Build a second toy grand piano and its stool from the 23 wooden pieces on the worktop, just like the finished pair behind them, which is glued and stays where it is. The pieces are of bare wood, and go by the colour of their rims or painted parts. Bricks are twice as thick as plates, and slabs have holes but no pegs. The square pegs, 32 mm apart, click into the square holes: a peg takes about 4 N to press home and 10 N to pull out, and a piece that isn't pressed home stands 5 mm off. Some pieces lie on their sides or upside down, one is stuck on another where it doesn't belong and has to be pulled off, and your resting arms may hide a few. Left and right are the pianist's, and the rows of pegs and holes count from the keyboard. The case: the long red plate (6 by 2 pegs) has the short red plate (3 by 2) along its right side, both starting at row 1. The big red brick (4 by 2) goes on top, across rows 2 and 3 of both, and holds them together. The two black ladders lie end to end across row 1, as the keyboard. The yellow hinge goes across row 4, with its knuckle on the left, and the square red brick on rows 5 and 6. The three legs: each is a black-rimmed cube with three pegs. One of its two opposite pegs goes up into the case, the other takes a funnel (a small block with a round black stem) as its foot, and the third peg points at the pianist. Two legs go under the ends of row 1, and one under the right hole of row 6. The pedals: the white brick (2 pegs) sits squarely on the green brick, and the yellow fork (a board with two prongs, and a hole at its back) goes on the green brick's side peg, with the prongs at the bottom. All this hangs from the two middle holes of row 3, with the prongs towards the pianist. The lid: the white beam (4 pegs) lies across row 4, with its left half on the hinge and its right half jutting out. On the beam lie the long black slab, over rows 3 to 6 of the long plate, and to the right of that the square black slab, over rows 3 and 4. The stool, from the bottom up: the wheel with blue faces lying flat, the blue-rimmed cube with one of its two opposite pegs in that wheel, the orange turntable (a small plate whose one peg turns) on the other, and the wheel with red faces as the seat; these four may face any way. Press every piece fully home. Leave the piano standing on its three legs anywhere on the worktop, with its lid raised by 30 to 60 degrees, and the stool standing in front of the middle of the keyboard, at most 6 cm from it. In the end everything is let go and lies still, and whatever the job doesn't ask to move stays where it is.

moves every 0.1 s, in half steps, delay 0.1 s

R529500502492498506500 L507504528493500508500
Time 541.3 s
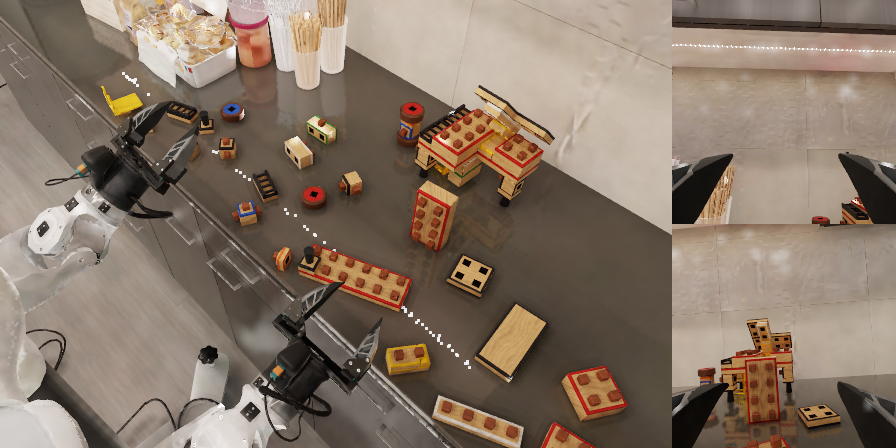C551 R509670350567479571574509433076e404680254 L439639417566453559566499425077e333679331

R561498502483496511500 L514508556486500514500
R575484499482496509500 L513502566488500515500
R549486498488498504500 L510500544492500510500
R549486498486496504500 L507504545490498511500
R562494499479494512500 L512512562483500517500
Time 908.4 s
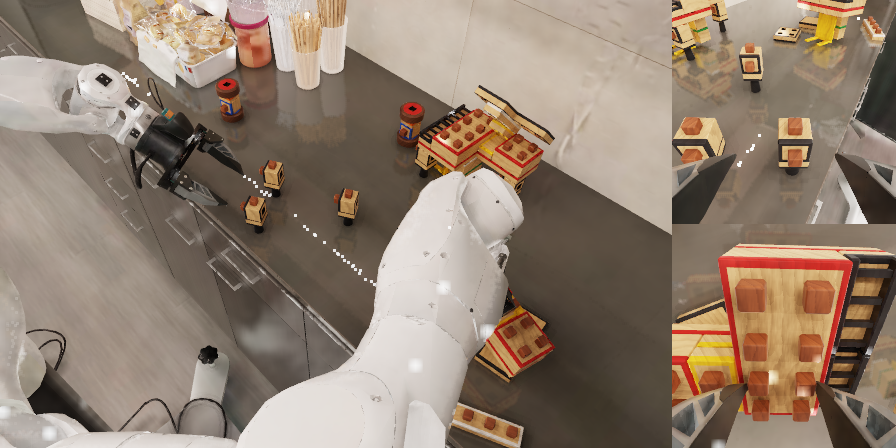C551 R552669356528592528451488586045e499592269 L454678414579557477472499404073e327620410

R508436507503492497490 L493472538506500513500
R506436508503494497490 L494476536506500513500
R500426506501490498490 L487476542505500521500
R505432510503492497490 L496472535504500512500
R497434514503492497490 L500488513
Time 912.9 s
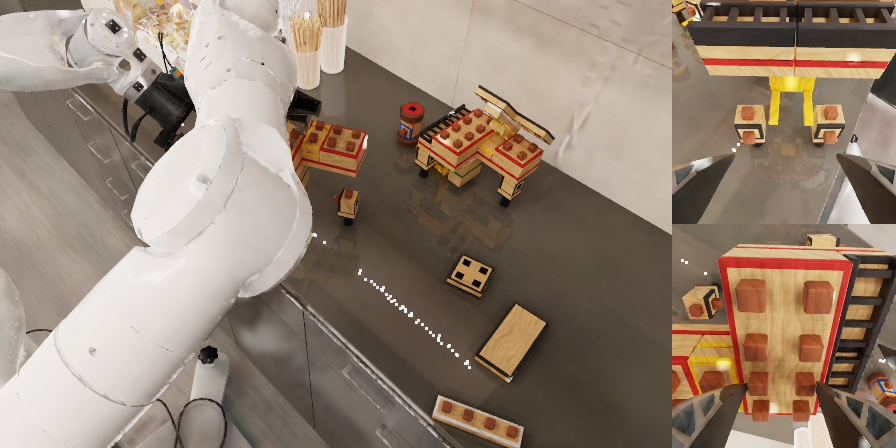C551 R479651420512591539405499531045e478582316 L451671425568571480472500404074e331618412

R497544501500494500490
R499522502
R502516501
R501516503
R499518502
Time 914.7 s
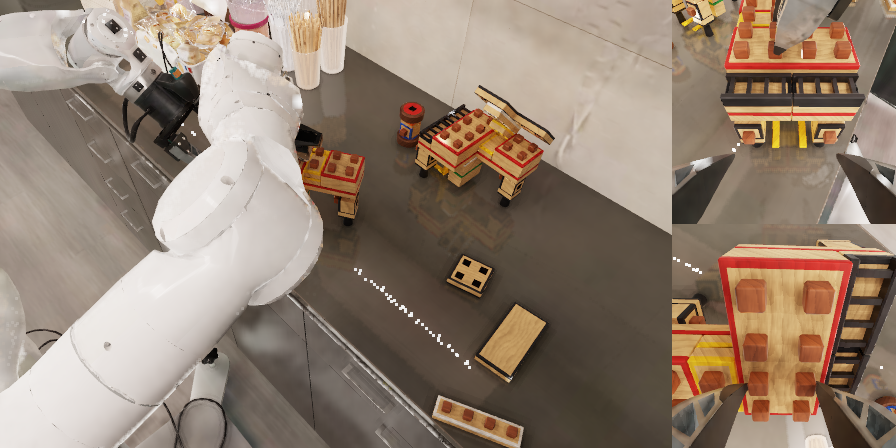C551 R478667420511591540404499528045e480587318 L451671425568571480472500404074e331618412

R499496502
hold
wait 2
R500502500498498499490
R500504500
R500506500
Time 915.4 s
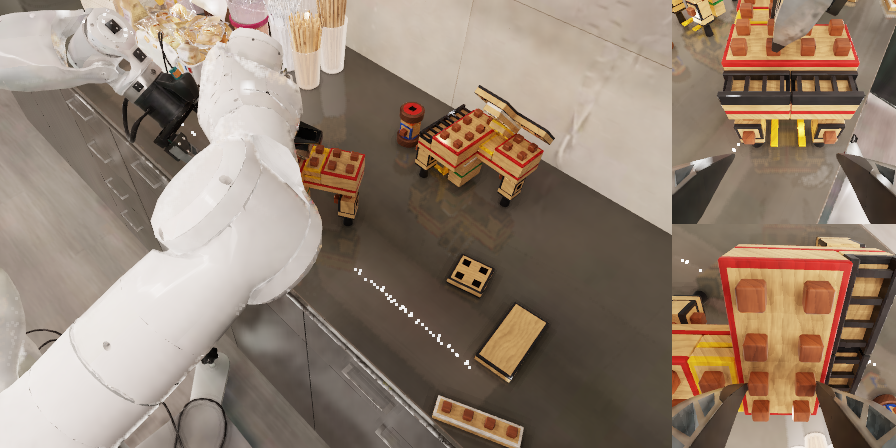C551 R478666421511591540404500527045e480587318 L451671425568571480472500404074e331618412

R499508497
R501508498
R501510498
R501512498e492494504
R501514498e492494506
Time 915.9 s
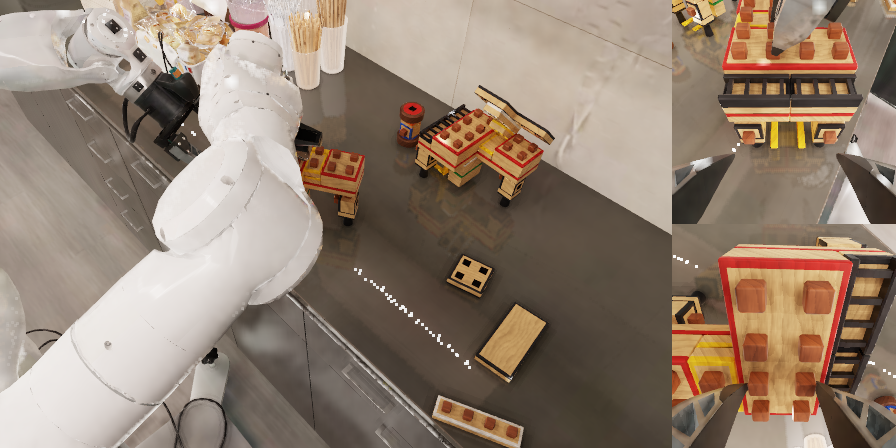C551 R478667421511591540404500527045e480587319 L451671425568571480472500404074e331618412

R501512496
R499512496
R498512495
R498512495
R498512495
R498512495
R498512495
R499510496
R498510495
R498510493
R498510493
R498510493
R498510493
R498510493
R498510493
R498506493
R498502493
R498500493
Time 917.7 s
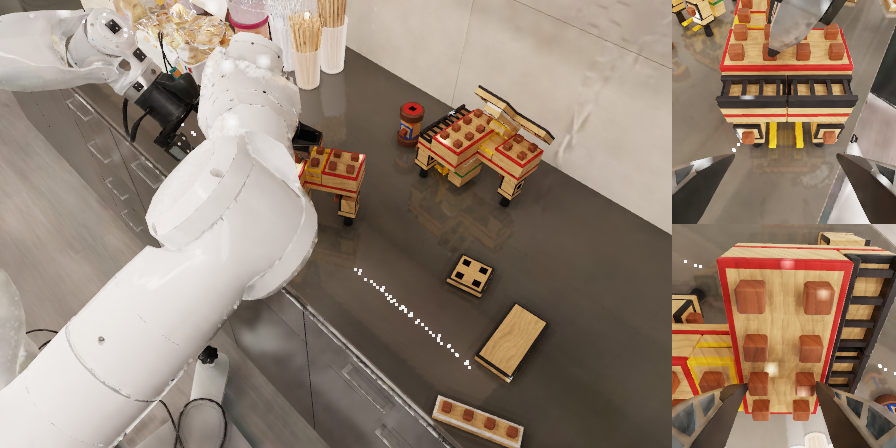C551 R479667421511591541404500527045e479586319 L451671425568571480472500404074e331618412

R499496496
R499494496
R501490496
R503492499
R504492501
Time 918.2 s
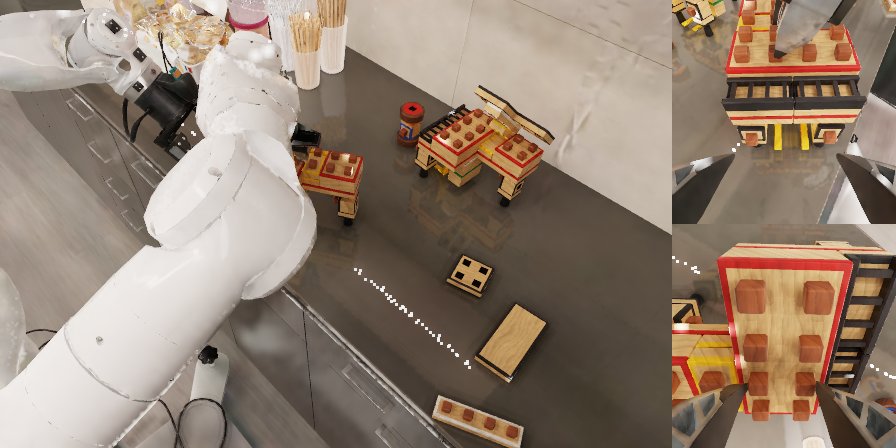C551 R478667420510591539404499527045e478585319 L451671425568571480472500404074e331618412

R506492502e494490500
R506492502
R505492504
R503492503
R501494503
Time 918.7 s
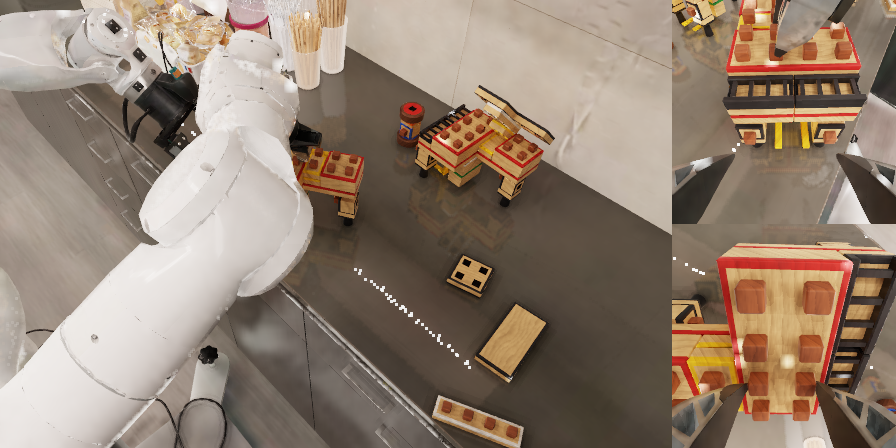C551 R478667420510591539404500527045e478585319 L451671425568571480472500404074e331618412

R502496501
hold
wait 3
R502502501
R502504501502500501490
hold
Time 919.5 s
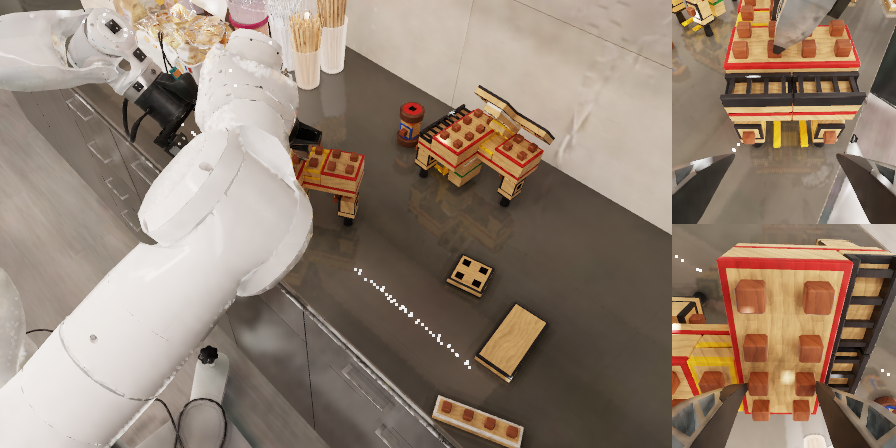C551 R478666421511591540404500527045e478584319 L451671425568571480472500404074e331618412

R499504497
R498504499
hold
hold
hold
